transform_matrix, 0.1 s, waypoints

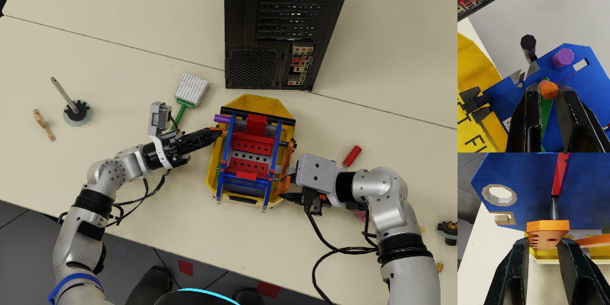R 310 -60 141, -9 79 -61, 99 12 1, 23. L 366 83 154, 53 -81 25, -50 -6 87, 13. Camera 81 -28 942, 31 10 -95, 30 -96 0
right matrix: -0.078 0.993 -0.092 0.310 0.602 0.120 0.789 -0.060 0.795 0.006 -0.607 0.141; gripper: 0.023
left matrix: 0.689 -0.497 0.528 0.366 0.582 -0.055 -0.811 0.083 0.432 0.866 0.251 0.154; gripper: 0.013

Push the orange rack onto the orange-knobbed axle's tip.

right matrix: -0.077 0.994 -0.078 0.312 0.630 0.109 0.769 -0.057 0.772 0.010 -0.635 0.141; gripper: 0.000
left matrix: 0.691 -0.507 0.515 0.365 0.572 -0.052 -0.819 0.083 0.442 0.861 0.253 0.154; gripper: 0.000
